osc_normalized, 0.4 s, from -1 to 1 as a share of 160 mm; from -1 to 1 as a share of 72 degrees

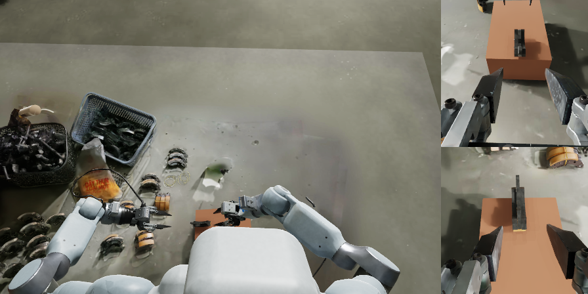R 343 68 135, -4 70 -71, 100 7 1, 46. L 326 247 147, 4 -88 -48, -100 -5 1, 42. Camera -1 30 1442, 45 2 -89, 3 -100 -1

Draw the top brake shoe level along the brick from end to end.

[-0.003, 0.081, -0.003, 0.001, 0.001, -0.001, 0.10, -0.006, 0.012, -0.004, 0.002, 0.000, -0.001, 0.17]
